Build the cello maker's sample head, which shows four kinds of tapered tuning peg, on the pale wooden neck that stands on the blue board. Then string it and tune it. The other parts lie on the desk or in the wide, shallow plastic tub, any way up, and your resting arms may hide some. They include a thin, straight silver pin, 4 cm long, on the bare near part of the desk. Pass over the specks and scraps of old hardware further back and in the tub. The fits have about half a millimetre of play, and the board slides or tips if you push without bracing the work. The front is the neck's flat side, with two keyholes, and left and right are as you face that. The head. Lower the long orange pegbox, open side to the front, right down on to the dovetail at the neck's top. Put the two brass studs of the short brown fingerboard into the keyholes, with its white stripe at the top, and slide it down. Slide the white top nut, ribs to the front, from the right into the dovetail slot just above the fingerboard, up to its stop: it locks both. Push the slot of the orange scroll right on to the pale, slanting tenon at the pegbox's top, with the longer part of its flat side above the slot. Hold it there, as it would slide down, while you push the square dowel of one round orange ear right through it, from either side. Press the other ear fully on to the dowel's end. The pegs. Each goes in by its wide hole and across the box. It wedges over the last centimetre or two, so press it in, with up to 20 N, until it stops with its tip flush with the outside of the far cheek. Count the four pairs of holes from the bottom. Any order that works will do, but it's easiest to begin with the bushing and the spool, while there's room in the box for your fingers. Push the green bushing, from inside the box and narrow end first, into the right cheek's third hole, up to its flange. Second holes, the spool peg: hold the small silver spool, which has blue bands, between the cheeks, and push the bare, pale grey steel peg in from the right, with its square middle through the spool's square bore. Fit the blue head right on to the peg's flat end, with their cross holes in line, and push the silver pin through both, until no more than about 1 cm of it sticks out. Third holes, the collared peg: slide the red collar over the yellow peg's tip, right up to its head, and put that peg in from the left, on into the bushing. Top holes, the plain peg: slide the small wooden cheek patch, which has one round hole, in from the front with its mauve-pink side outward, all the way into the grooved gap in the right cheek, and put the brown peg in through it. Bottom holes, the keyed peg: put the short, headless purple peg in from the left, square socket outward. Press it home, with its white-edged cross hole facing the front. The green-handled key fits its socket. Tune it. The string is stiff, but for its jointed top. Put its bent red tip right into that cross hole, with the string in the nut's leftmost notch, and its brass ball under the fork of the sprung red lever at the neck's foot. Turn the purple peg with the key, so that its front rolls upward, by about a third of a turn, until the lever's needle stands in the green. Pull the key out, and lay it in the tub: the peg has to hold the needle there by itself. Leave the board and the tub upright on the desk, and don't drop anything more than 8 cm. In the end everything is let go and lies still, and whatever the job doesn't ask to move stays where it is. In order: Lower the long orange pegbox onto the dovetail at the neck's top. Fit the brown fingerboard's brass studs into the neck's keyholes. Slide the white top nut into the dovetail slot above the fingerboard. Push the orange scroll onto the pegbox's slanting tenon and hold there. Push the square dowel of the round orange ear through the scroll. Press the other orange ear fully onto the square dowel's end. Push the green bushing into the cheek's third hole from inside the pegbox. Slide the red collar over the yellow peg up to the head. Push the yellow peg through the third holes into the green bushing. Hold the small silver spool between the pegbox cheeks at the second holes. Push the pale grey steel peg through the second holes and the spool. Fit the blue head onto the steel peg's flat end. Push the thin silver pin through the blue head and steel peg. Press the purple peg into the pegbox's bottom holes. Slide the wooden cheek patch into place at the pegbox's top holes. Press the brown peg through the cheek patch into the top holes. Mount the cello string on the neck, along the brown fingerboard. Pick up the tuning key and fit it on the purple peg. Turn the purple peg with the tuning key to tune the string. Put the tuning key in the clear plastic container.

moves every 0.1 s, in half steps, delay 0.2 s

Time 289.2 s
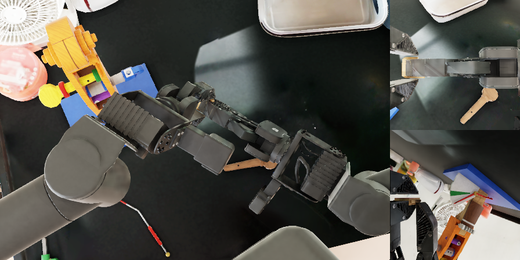C581 R503704295419517556461413469010e625655266 L506703294540586532457548424040e416650216

hold
hold
L490480493
L481460486
L477448485
L479448485
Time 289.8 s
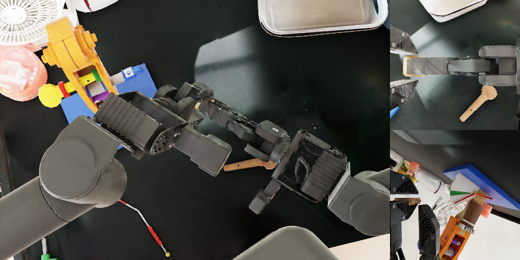C581 R503704295419517556461413469010e625655266 L504702293540586531457548423041e415649215

L488468492
L496486499
hold
hold
hold
